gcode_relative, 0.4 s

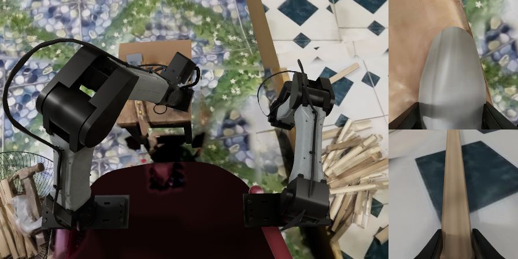R 433 -478 -99, 47 -79 -39, -86 -50 -2, 24. L 337 23 102, 27 -14 -95, -32 -94 5, 51. Camera 14 -23 912, 26 0 -96, -1 -100 0

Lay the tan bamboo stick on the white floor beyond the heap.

T1 G91 G1 X2.5 Y-0.1 Z5.0 A0.0 B-0.2 C0.1 S50.0
T2 G91 G1 X2.2 Y-1.7 Z4.6 A-0.7 B-0.5 C0.2 S82.4
